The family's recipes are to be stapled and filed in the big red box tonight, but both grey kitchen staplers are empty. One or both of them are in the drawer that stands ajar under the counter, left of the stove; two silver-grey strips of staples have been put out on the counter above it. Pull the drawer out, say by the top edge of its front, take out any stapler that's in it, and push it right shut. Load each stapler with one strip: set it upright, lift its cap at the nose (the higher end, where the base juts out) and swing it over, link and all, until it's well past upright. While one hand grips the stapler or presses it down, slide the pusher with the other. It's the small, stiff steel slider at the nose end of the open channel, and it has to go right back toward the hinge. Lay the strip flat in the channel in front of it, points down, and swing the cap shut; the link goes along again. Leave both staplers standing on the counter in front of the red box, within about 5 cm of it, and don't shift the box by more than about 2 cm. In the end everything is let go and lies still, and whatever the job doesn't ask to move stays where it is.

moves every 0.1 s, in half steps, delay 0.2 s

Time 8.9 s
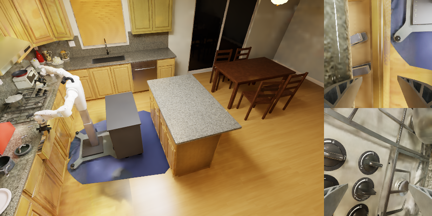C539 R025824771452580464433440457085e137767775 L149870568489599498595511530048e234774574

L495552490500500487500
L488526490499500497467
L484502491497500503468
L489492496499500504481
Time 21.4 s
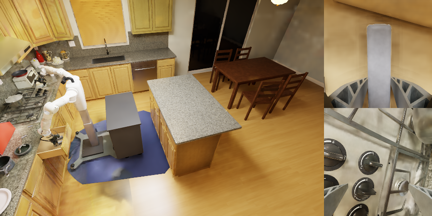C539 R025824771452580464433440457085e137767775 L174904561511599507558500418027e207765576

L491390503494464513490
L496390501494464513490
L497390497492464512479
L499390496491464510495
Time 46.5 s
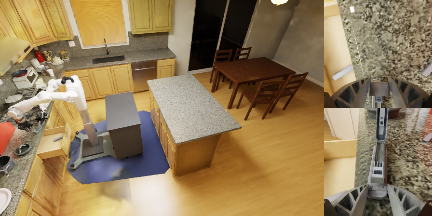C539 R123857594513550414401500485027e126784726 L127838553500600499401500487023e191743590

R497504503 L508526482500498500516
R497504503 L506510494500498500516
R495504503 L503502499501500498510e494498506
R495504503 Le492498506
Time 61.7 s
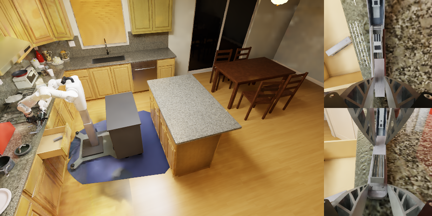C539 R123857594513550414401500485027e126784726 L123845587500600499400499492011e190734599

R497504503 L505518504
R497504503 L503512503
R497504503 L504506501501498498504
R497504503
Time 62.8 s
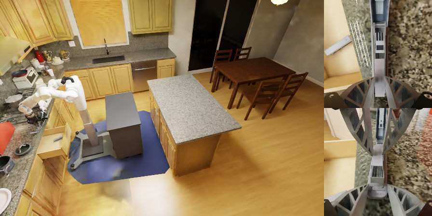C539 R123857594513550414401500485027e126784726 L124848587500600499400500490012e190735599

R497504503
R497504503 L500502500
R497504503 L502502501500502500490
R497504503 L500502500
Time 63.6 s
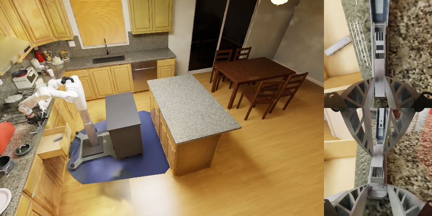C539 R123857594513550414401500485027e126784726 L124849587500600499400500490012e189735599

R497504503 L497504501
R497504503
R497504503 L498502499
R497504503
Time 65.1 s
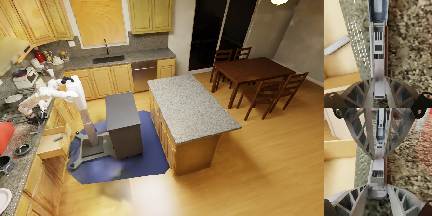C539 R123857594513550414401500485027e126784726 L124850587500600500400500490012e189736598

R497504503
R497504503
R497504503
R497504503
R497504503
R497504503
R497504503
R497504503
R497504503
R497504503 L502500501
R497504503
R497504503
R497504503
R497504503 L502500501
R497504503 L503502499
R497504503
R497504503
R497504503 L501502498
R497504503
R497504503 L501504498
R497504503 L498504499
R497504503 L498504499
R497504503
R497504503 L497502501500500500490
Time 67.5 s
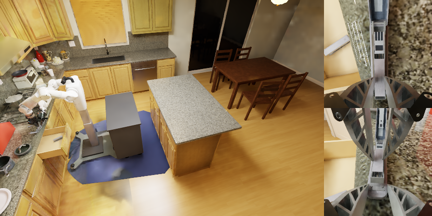C539 R123857594513550414401500485027e126784726 L124850587500600500400500490012e189736598

R497504503 L497502501500500500504
R497504503 L500500500
R497504503
R497504503 L500498500499500502490
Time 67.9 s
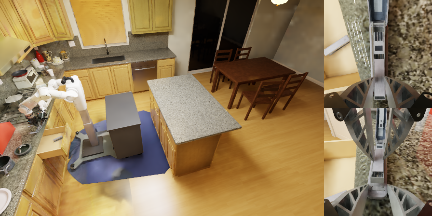C539 R123857594513550414401500485027e126784726 L124850587500600500400500490012e189736598

R497504503 L502498501500500500504
R497504503 L499500502
R497504503 L499502502
R497504503 L499504502500500500490
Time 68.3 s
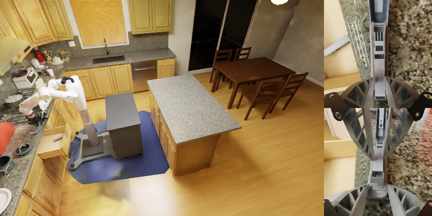C539 R123857594513550414401500485027e126784726 L124850587500600499400500490012e189735598

R497504503 L500500500
R497504503 L500500500500500500504
R497504503
R497504503
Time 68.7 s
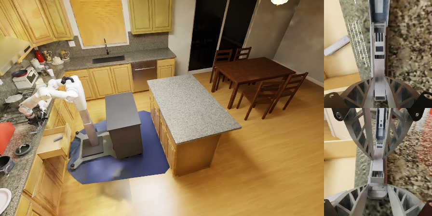C539 R123857594513550414401500485027e126784726 L124850587500600499400500490012e189736598

R497504503
R497504503
R497504503
R497504503
R497504503
R497504503
R497504503
R497504503
R497504503 L500500500500500500514
R497504503
R497504503 L500500500500500500505
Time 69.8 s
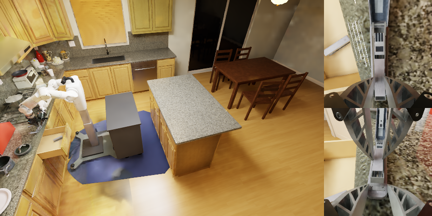C539 R123857594513550414401500485027e126784726 L124850587500600499401500490015e189736598

R497504503
R497504503 L499466497500498500514
R497504503 L498434493502496501515
R497504503 L492448491501496503509
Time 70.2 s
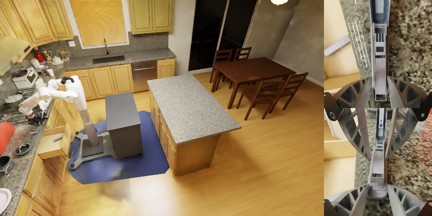C539 R123857594513550414401500485027e126784726 L125850587501600499401500490024e189735598

R497504503 L495482496
R497504503
R497504503
R497504503
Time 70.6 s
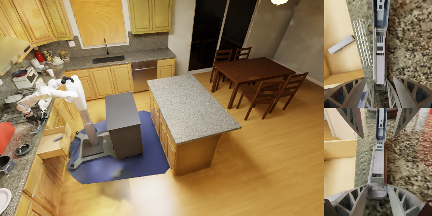C539 R123857594513550414401500485027e126784726 L124842586500600500401500488036e192734598

R497504503
R497504503
R497504503
R497504503 L503502470
R497504503 L507506439
R497504503 L510510423
R497504503 L510510428
R497504503 L508510427
R497504503 L508510427
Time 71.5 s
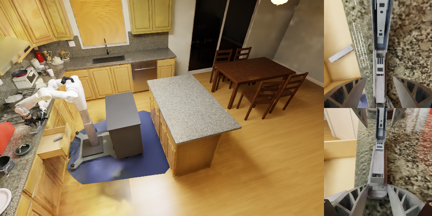C539 R123857594513550414401500485027e126784726 L125843574500600501401500488036e192737595

R497504503 L511510426
R497504503 L512510424
R497504503 L511510426
R497504503 L509510425
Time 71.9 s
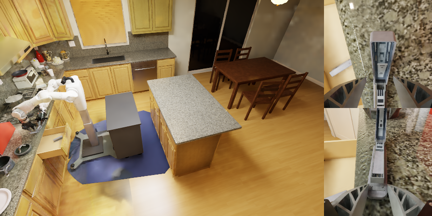C539 R123857594513550414401500485027e126784726 L127845561500600501401500488036e191742592

R497504503 L509510425
R497504503 L505508437
R497504503 L503508465498500499484
R497504503 L500506487500500500484
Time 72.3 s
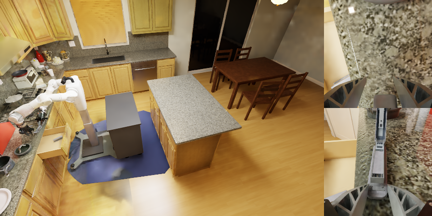C539 R123857594513550414401500485027e126784726 L129847545500600500401500488036e189749589

R497504503 L499506496500500500478
R497504503 L499506496500500500485
R497504503 L498492514500500500494
R497504503 L494476532
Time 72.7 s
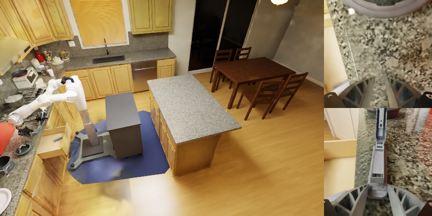C539 R123857594513550414401500485027e126784726 L129847543500600500401500488009e188751588

R497504503 L492454539
R497504503 L494444540
R497504503 L492444546e510448526
R497504503 L492448552e509448530
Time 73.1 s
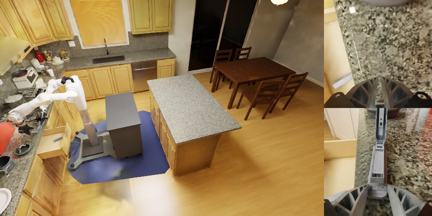C539 R123857594513550414401500485027e126784726 L129840550500600500401500487004e190745590

R497504503 L496462539
R497504503 L496474547
R497504503 L493482563
R497504503 L490484566
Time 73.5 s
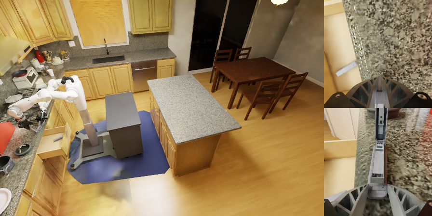C539 R123857594513550414401500485027e126784726 L128833558500600500401500487004e192738594

R497504503 L490496566
R497504503 L491508568
R497504503 L491510567
R497504503500500500514 L491522560e490484524
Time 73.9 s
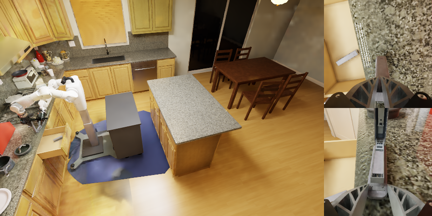C539 R123857594513550414401500485027e126784726 L126831573500600500401500487004e193732599

R497504503500500500513 L489536560e484490522
R495504503500500500511 L496540551
R490494530502502501511 L499544542
R488482559502502501510 L498550533
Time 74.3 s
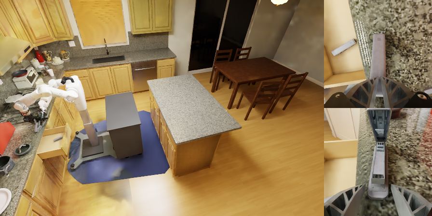C539 R123857594514550414401500484038e126783727 L124836583500600500401500487004e192730602

R484476562499502502505 L500548527
R483472562 L501536515
R490470564496504501500 L501528504
R489472560496506501500 L500524500
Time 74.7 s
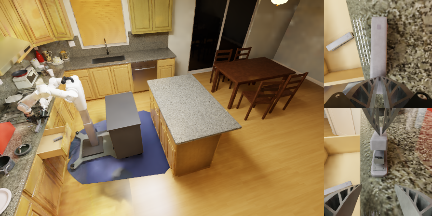C539 R122856606513552415401501485047e125780737 L124846589500600500401500487004e189731603

R491470560497506501500 L503508499490500499508
R494470565 L501492498480500498508
R492472558496504501500 L500488500478502497505
R491474560496506501500 L497490501478504497510
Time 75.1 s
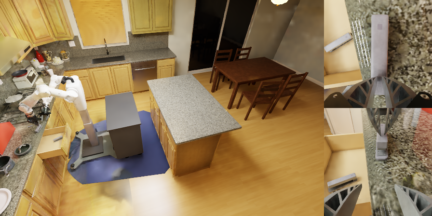C539 R122853619511552415401501488047e126777750 L124847589501600494401500486011e187731605

R495472563497506501500 L499494502476502497509
R492472558497506501500 L499494502480502498505
R491470560495506503500 L499496502480502498509
R495472563496506501500 L497496501478502497509
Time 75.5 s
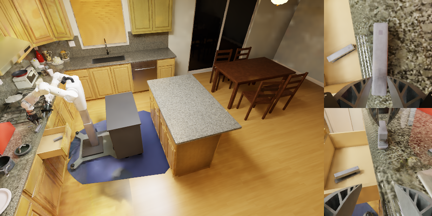C539 R122850632508552415400501491047e130774763 L124846589503598478401500487020e184728613

R494472557496506501500 L496496505480504496505
R490478530 L497498503488502498500
R492480525 L499502502490502499509
R498480527 L500502500490502499509
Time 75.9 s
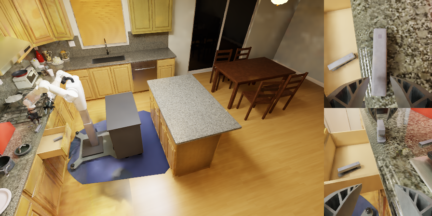C539 R122848643505551414400501494047e135772774 L124845589504594465401500487029e181727619

R495480528 L499500502490502497505
R495482522497502501500 L499500502492500498500
R495484515 L499500502494500500500
R496484511 L499500502494502500500
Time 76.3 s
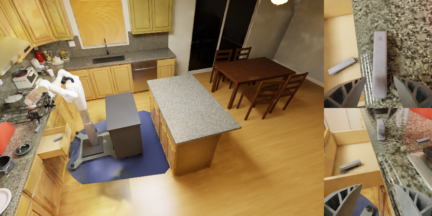C539 R122846649505551414400501495047e139772779 L124844588505591459401500487038e179727622

R497486510497502503500
R497486510 L497500501496502499500
R497486510 L496500499494500500500
R496486505 L497500501
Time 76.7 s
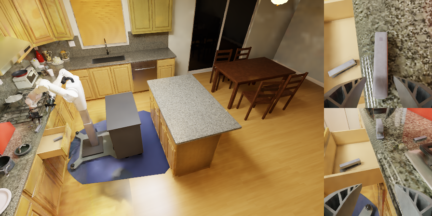C539 R123846652504551414400501496047e141772782 L124844588505590457401500488038e178727624

R496486499 L497498503486502498509
R497488497 L499496502472502495509
R497488495 L501500504480502496505
R497488495 L501504504
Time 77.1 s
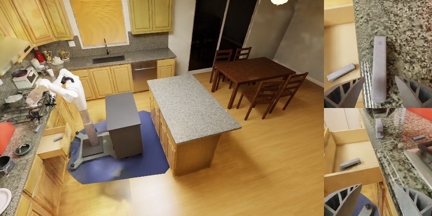C539 R122845653504551414400501496047e142772783 L124843588506584446401499487046e177727627

R497488495
R499490496
R499494497
hold
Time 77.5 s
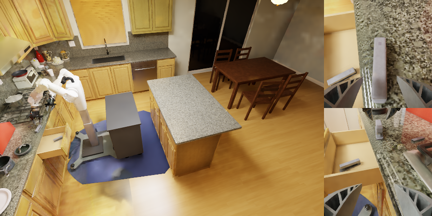C539 R122844653504551414400500496047e142772783 L124844589507583445401500488046e175728631

hold
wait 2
L502530494
L503558490500502500500
L506548494
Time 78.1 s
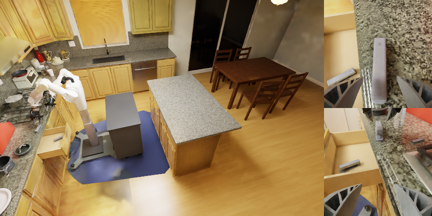C539 R122844653504550414400500496047e142772783 L123845588506583444401500488046e174729631

L508536488
L503538478
L504532480
L502516488
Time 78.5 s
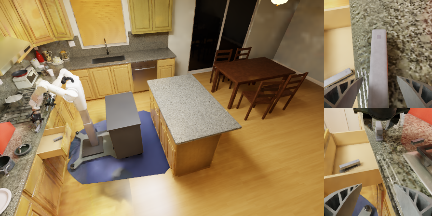C539 R122844653504550414400500496047e142772783 L124855585506583444401500489046e170733629

L499506496500500500460
L499502497500500500460
L498500499500502500468
L500500500500502500474
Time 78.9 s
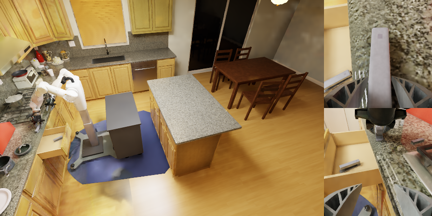C539 R122844653504550414400500496047e142772783 L125857584507583444401500489027e169736627

L500500500500500500474
L500500500502500501474
L500480500
L500462500
L497440497
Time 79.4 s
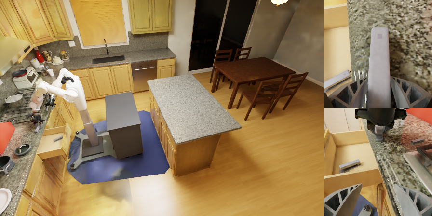C539 R122844653504550414400500496047e142772783 L125856584507583445401501489027e170734627

L497430497
L497454497
L496484499
hold
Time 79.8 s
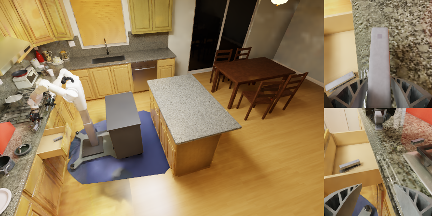C539 R122844653504550414400500496047e142772783 L124845584506583445401500489027e174730628

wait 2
L479498479498508499490
L457500457498514499490
L453498449499512502490
L455500450499512502490
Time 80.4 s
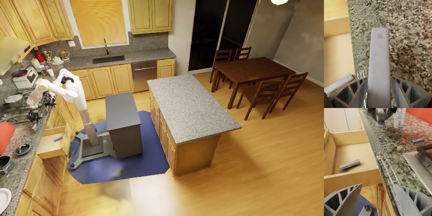C539 R122844653504550414400500496047e142772783 L120845580504583444400501495027e174730628

L452500447499516502490
L455500450499514502490
L456498448499512502490
L450500446500514500490
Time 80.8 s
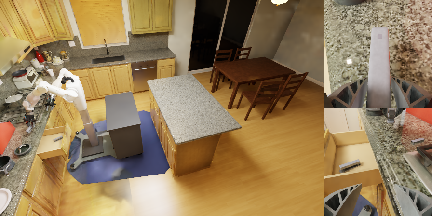C539 R122844653504550414400500496047e142772783 L112845572498583444400500504027e172734624

L454498448499512502490
L453498449499514502490
L452500447500516500490
L456500448499512502490
